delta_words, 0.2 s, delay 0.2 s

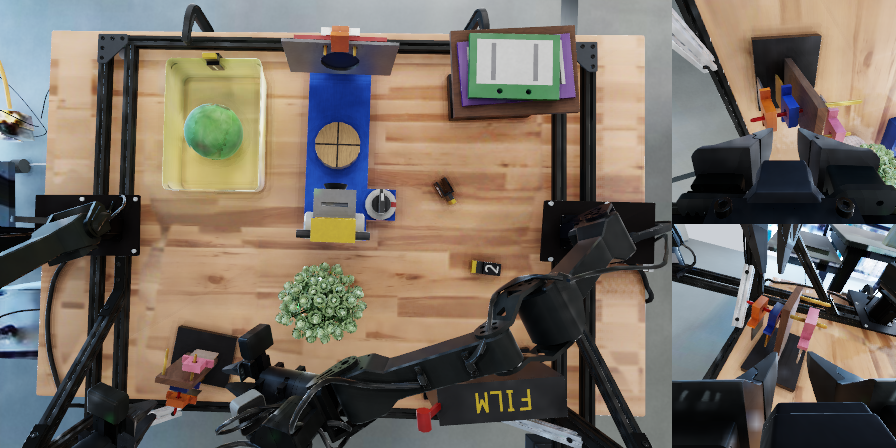R -182 602 -232, -87 48 -4, -15 -19 97, 24. L -306 579 -280, 31 93 19, 17 -25 95, 19. Camera 737, -2 100 3, 100 2 0

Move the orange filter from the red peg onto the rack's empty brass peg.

R down 2 near 4 tipaway 0 open 1 L left 2 down 5 near 6 tipright 1 close 1
